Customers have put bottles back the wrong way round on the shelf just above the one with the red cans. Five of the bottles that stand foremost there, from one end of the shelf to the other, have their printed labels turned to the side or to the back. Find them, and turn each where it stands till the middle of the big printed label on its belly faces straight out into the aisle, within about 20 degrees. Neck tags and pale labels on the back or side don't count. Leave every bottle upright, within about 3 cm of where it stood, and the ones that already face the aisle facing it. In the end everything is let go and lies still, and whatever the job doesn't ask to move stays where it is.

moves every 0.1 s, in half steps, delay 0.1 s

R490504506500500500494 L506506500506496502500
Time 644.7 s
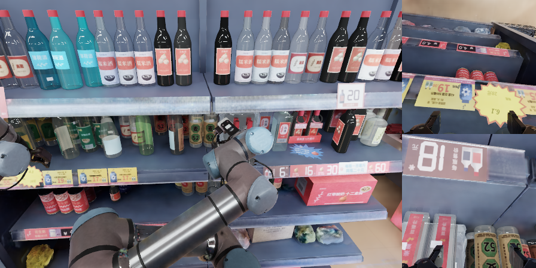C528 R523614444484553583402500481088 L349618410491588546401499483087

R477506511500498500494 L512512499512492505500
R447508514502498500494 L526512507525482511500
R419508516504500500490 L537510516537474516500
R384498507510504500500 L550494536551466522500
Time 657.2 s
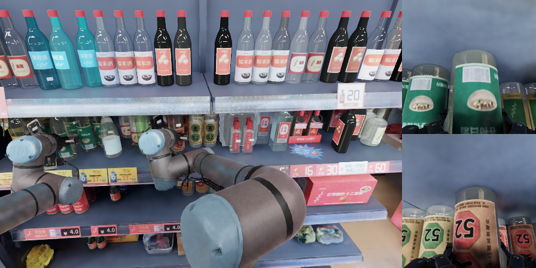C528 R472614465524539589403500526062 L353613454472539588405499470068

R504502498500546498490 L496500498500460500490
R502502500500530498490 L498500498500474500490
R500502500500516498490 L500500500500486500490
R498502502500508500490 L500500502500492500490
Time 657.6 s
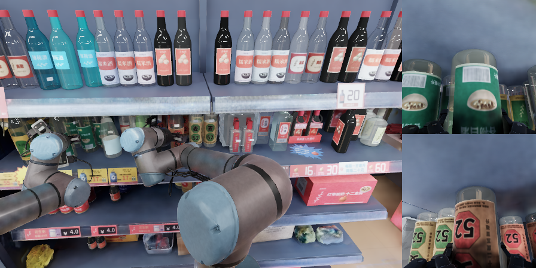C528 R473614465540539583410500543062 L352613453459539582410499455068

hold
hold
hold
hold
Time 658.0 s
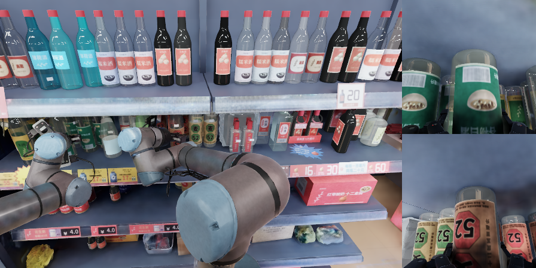C528 R473613465541538583410499545062 L352613453457538582411499454068

hold
hold
hold
R498502498498500498518 L500500498500502500516
R498502496498500498518 L500500496500500500516
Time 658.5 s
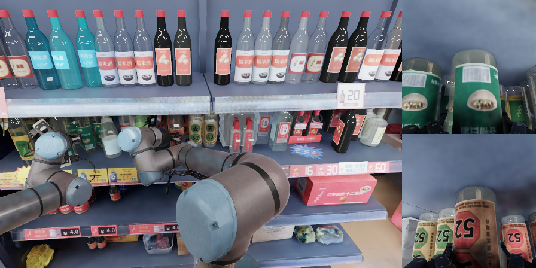C528 R473614465541538583411499545062 L352613454457539582411499454068

R491500486498500498518 L504498490500500500516
R487500475498500500518 L507498482500500500516
R474496449498500500518 L513496469500500500516
R465490426500500500505 L522498457
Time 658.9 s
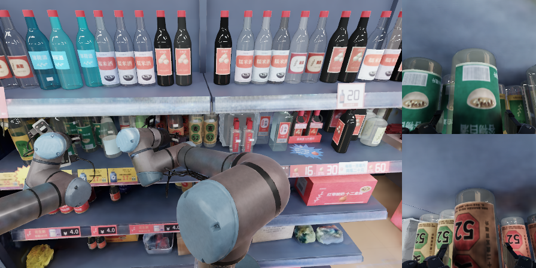C528 R471614463541539582411500545079 L353613452458538582411500454083

R487500391486490501500 L527498445
R511510362470482503500 L531496435
R550524340456476500500 L541496428500508500500
R578536325444472497500 L550494422500516500500
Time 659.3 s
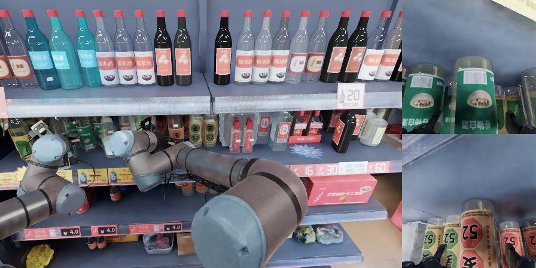C528 R470613452539543582409502542079 L356612447458539582411500454083

R607544321438470495500 L553494432502530498500
R625548322434470491500 L555494443502542498500
R646548337434470489500 L554494459502550498500
R661546351433470487500 L553494470502556498500
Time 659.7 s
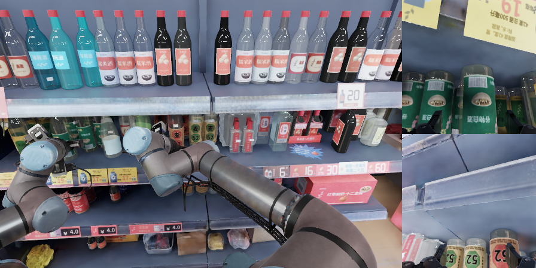C528 R483618429530564571405514527079 L363611438470538587406501467083

R678540374435472485500 L551494478504558498500
R689534393437472483500 L549494484506558498500
R691524431449476486500 L549494486508560498500
R690516463458478490500 L549494488508560500500
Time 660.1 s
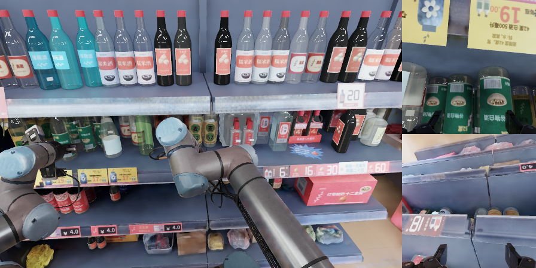C528 R503622416528578556404525513079 L368610436489538592401502487083

R682504513478480495500 L549496488510560500500
R674494550492480502500 L549496490510560500500
R674482586512480505500 L549496490510558500500
R679470611526480507500 L549496490510558500500
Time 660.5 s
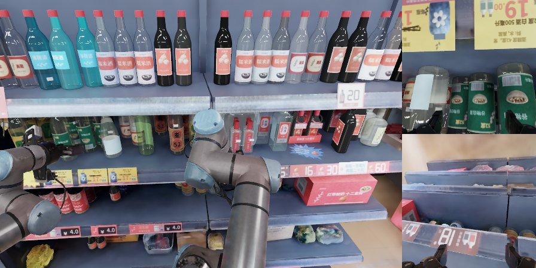C528 R526624416524585547404528500079 L375609435516534593401503516083

R689456617540480506500 L547494490510558500500
R697446613550480506500 L547490490510558500500
R702436596562484503500 L541488490510554500500
R705430576570488501500 L536488492510550500500
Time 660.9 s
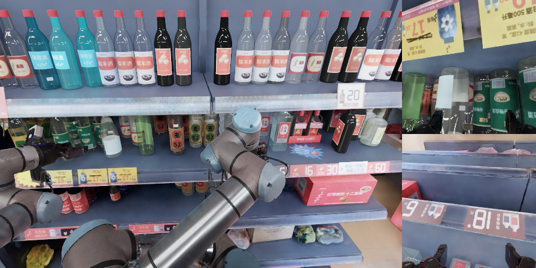C528 R547620430516577561403523496079 L381609433538530587408501540083

R702428554580492500500 L526490493508540500500
R699428535588496500500 L520490495506530500500
R699426515594502498500 L512494497504520500500
R702424502598508499500 L506496498502512500500
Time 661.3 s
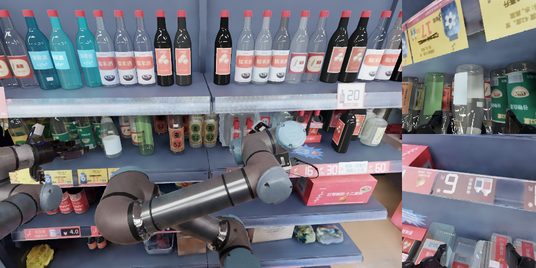C528 R570613438510554584402522498079 L385607433552528581416500554083

R707420492598518497500
R711420484598526495500
R691428481590522496500
R651446485570518497500
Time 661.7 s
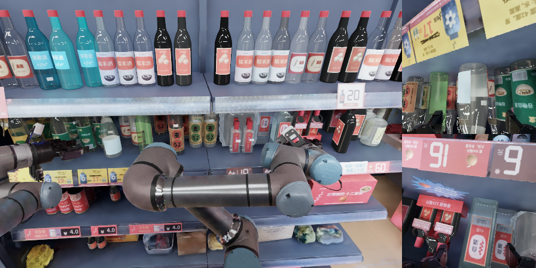C528 R594603438517516597403520514079 L385607432554527580417499556083

R605466491550514498500
R568480495530514499500
R542488502512518501500
R576474510522530501500
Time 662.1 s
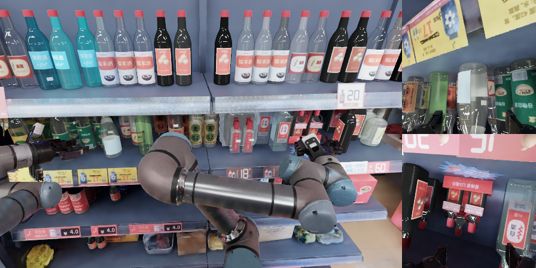C528 R607600436521496598404517521079 L385607433554527580417499556083

R615466527530544503500
R656456543538560508500
R676458552540566510500
R678466556535568512500
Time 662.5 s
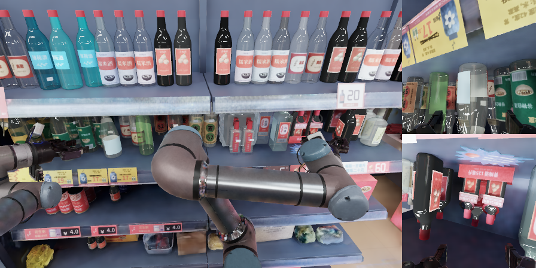C528 R619594440536482591408511538079 L385607433554527580417499556083

R644480549526556509500
R610486541520546509500
R571492527512530505500
R543496516508518502500
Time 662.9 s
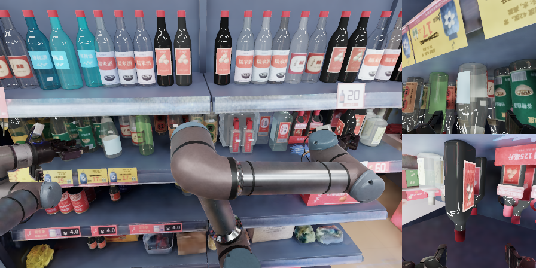C528 R636592446556475579419501559079 L385607433554527580417500556083

R524496507504510502500
R512498503
R506496500
R504498498
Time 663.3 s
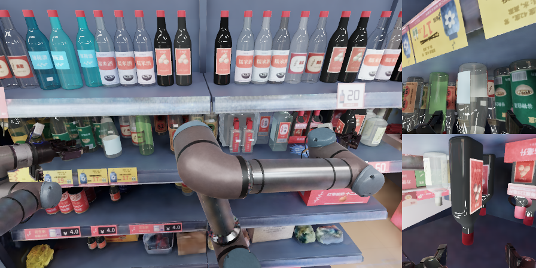C528 R639592447560474576421499562079 L385607433554527580417500556083

R504498498
hold
hold
hold
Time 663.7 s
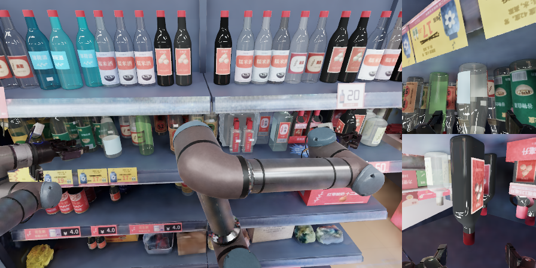C528 R639591447560474576422500562079 L385607433554527580417500556083

hold
R509494514502504498477 L509504514
R521488531504508496477 L519506529
R536470554511522488477 L535520556498500502500
R547452572517534483490 L550530578
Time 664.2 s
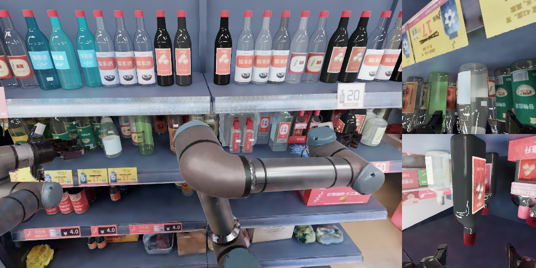C528 R640591448561473574423500563076 L386608434554527579417499556083

R560438581521548477485 L563540599496502504500
R568430583523558473500 L573548614494502504500
R574440580519558477500 L571540611496502504500
R579454574515556483500 L569530603
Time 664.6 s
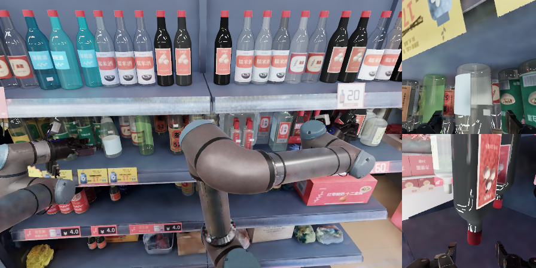C528 R649583458572460558438501578056 L394613446554530579418499557083

R573472562511542488500 L558518587
R568484551506528494500 L549510570
R554494539504516496500 L536504552
R541498528502508498500 L526502539
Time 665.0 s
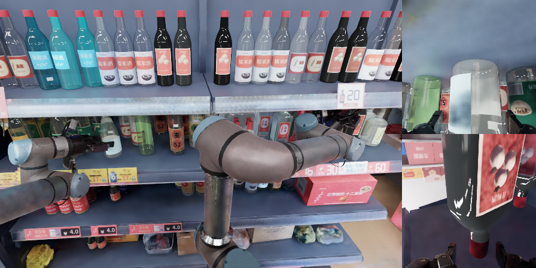C528 R658579465578455543452500588057 L401615456554531578418499557083

R527498519 L517500525
R516500511 L509500514
R508500506 L506500508
R502500504 L502500506
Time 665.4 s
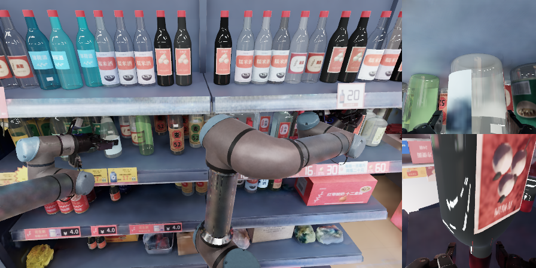C528 R661579467579455542453500588057 L402615459554531578418499557083

hold
hold
hold
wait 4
R500500500500498500460 L500500498500500500460
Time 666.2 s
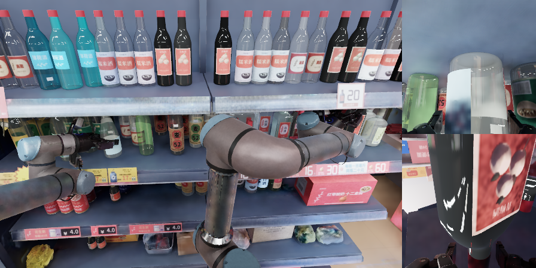C528 R661579468579454542453500588057 L403615460554531578418499557083

R500500500500496500460 L500500498500498500460
R500500500500488500460 L498498498500490500460
R500500500500480502490 L496496498500482500490
R498498500498460502460 L496496498500466498460
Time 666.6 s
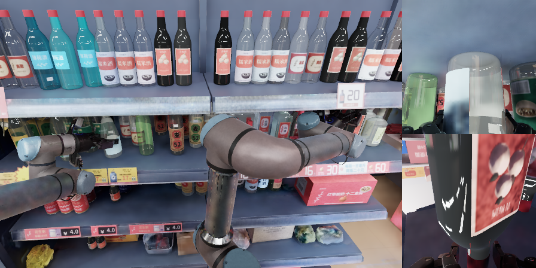C528 R661579468577454544450500587033 L402615460552531579417499555074

R496498500498444502467 L492492500500450498460
R494500502498428502471 L492492500502436498460
R492500502498418500471 L490492500502426500490
R490500502498410500471 L488492497502422500490
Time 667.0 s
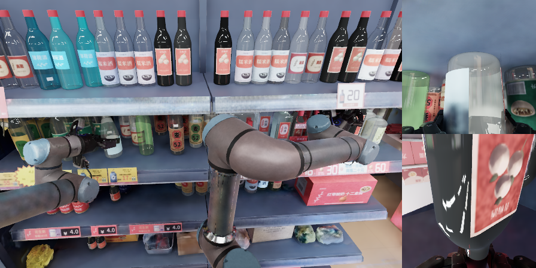C528 R661579469565455562431500572030 L402615460534531589407499536074

R490502500498406500490 L488492497504418500490
R490504500498404500490 L488492495504416500490
R492504500496404500490 L488490495506416500490
R490502500496406500490 L488490493504416500490
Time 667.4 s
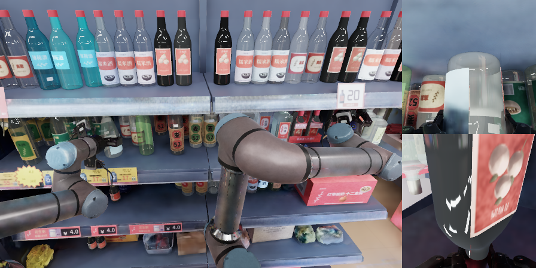C528 R659579469535454582408500539030 L400615460502531595400499502074

R490502498496408500490 L488490493504416500490
R490504498496412500490 L490492496504422500490
R490504498496416500490 L490494496504426500490
R488506495496418498490 L492494496504436502490
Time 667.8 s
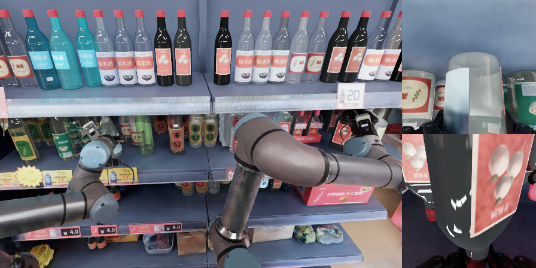C528 R658579470505454589400500506030 L399615460473531591404500472074

R488508495498418498490 L494494494502442502490
R488506495498412498490 L494494494502450502490
R486504493498406498490 L494494494502452500490
R486504493500408498490 L494498496502458500490
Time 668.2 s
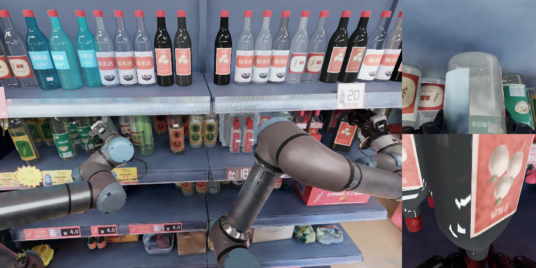C528 R658579469477455586403500474030 L398615459451531581414500448074

R484504495500410498490 L496500496502462500490
R484508495500426498490 L496502496502470500490
R486510495500442498490 L498502498500476500490
R490508496500462500490 L498504498500484500490
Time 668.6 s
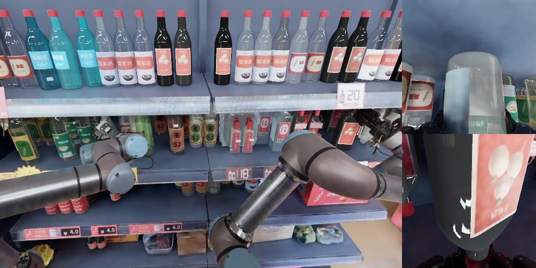C528 R657579469447454571420500440030 L397614459437530572425500434074

R492504498500478500490 L498504498500490500490
R496502498500488500490
R496500500500494500490
hold
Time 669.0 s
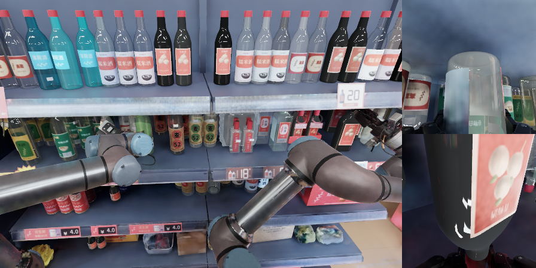C528 R657579469440455566426500433030 L397614459434530569427501431074

hold
hold
hold
hold
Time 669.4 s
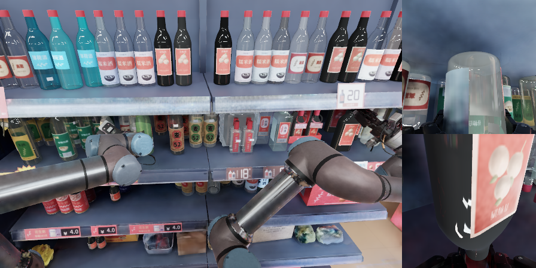C528 R656579469440454565426500432030 L397614459434530569428501431074

hold
R502500498500500500525 L500504500498500502514
R502500498500500500525 L500504500498502502513
R506502494500500500525 L500504500498506502513
R509502488500500500525 L502504502498512500513
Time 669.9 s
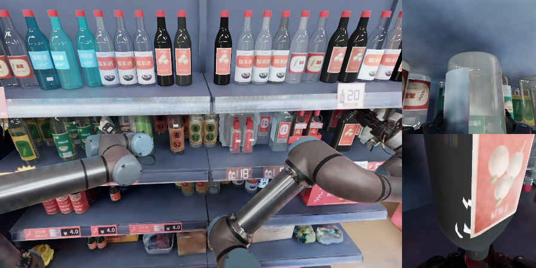C528 R656579469440454565426500432030 L397614459434530569427500431074

R519506479500500500524 L502504502498520500513
R527512471500502500508 L502500502498530500500
R540520458498504498500 L504500502500538500500
R548524448496508496500 L504500502500544500500
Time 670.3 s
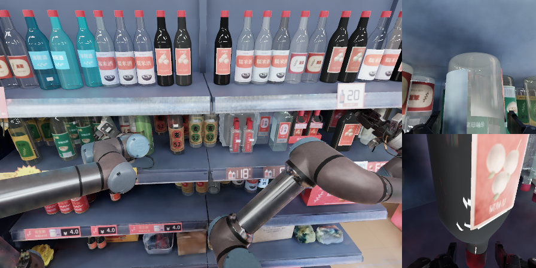C528 R658580466440454566426500432055 L398615460441530575421500438087

R553528438492512494500 L504500500500550500500
R555530431490516494500 L502500500500556502500
R556532427488518493500 L504500500500568502500
R554534422488520493500 L506498500502578502500
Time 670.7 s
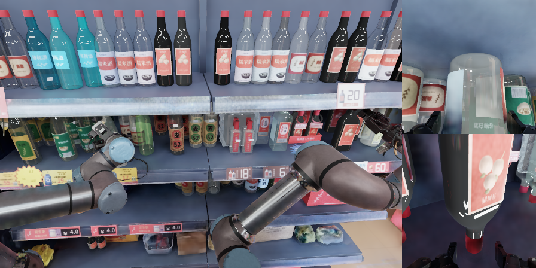C528 R664582460441457569424501435054 L399615460455531584412500453087

R550532426490518494500 L508496500502586502500
R545532430492514496500 L512494501504594502500
R537526444494510496500 L514492499504596502500
R530522455496506498500 L514490497506596502500
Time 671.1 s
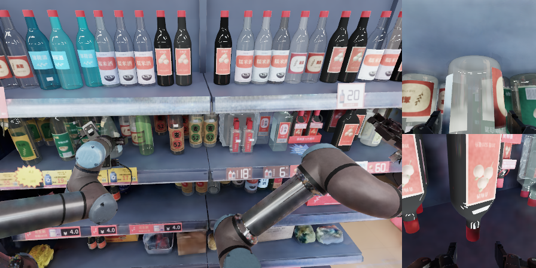C528 R670586450446462575419500441054 L400616461491533594401500490087

R521516471 L514490493506596502500
R515510483 L514492491504596502500
R508508490 L512494491504590502500
R506506494 L510492490504582500500
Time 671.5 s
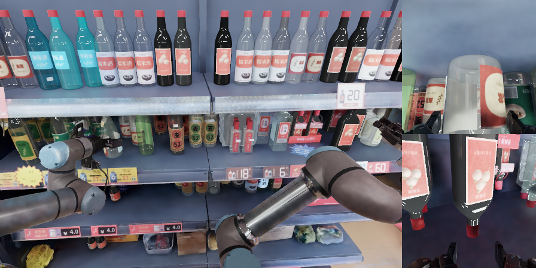C528 R672587447447463576418500443054 L402616461528532591404500530087

R504506496 L506494490502566500500
R504504498 L504494492502550500500
R502504498 L502496494502534500500
L500498496500520500500
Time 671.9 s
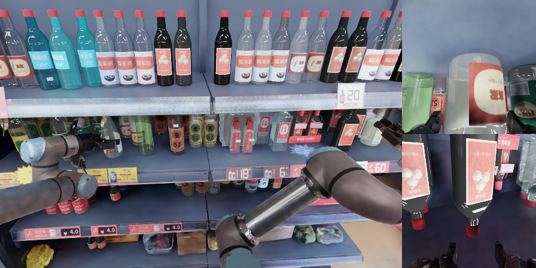C528 R672587446447463576418500443054 L403615460549531581414499552087

L500500498500510500500
hold
hold
hold
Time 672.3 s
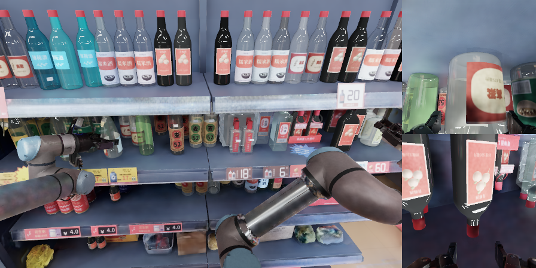C528 R672588446447463576418500443054 L403615459554531578418499557087

hold
hold
hold
L500500500500498500460
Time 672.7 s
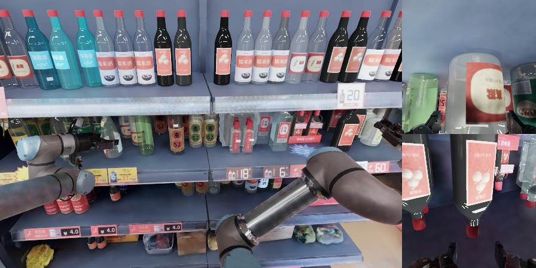C528 R672588446447463576418500443054 L403615459554531578418499557087

L500500500500496500460
L498498500500488498460
L496496498500480498490
L494494500502460498460
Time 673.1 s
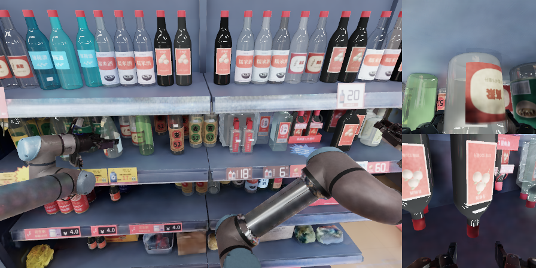C528 R672588446447463576418500443054 L402615460552531580416499555075

L492490500502444498460
L490490500504428500460
L488490497504418500460
L486488497504410500490
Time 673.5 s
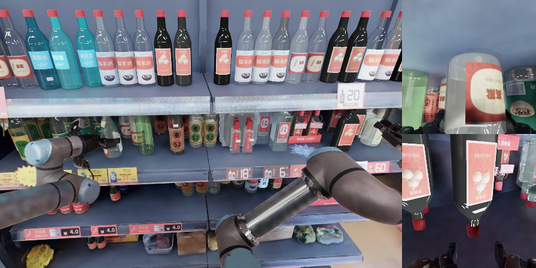C528 R672588446447463576418500443054 L402615460535531588407499537075

L486488495506406500490
L486486495506404500490
L486486493506404500490
L486488493506408500490
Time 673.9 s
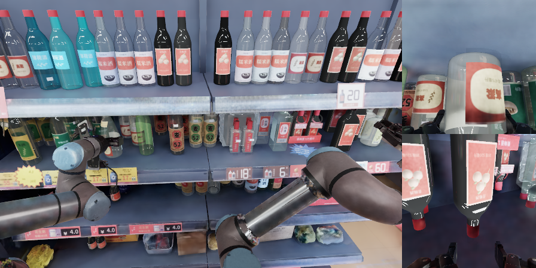C528 R672588446447463576418500443054 L400615460493531595400499493075

L488488493504412500490
L490490494504422500490
L490492494504430500490
L492492494504438500490
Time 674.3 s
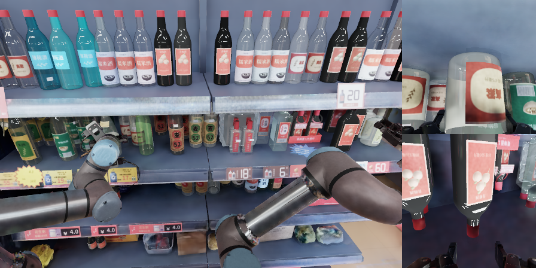C528 R672588446447463576418500443054 L398615460460531586409499458075

L492492496504444500490
L492494496502450500490
L492498496502452500490
L494498496502460500490
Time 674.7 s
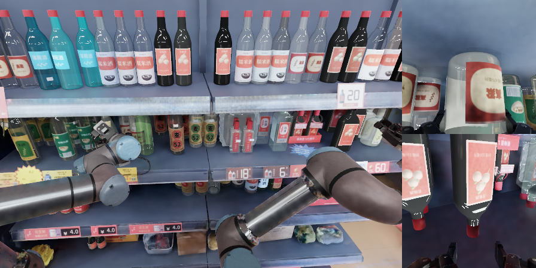C528 R672588446447463576418500443054 L398615459443531576420500440075

L494500496500468500490
L496500496500480500490
L496500498500488500490
L496500500500494500490
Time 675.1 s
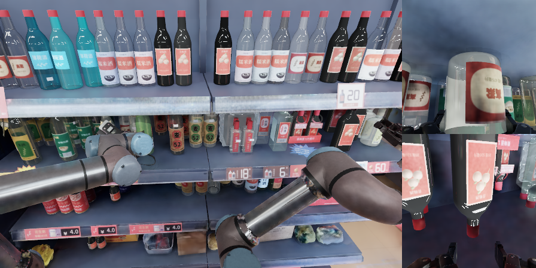C528 R672588446447463576418500443054 L398615459434530569428500431075

hold
hold
hold
hold
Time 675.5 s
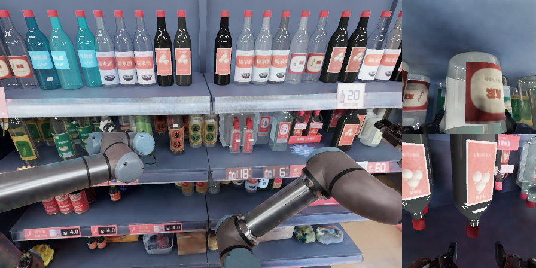C528 R672588446447463576418500443054 L397615459433530568429500430075

hold
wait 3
L504500498500500500514
L504500496500500500513
L513500487500500500513
